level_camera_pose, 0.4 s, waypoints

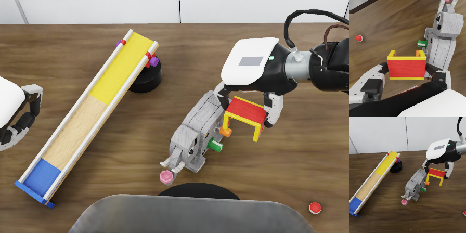R 85 702 437, -6 99 -14, -89 2 46, 66, tips -5 96 187, -5 181 181, -14 122 115, -33 124 111, -52 127 109. L -258 605 379, 24 88 41, 45 -48 75, 0, tips 8 140 168, 7 154 171, 17 123 114, 36 124 110, 55 127 108. Camera 864, -5 85 52, 100 6 0
R521675359494599486411502546066t500500500i500500500m500500500r500500500l500500500 L435651345524588541545452575000t500500500i500500500m500500500r500500500l500500500

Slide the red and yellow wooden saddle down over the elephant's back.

R509669368488598481414500552048t500499500 L435651345525588541545452575000i500499500
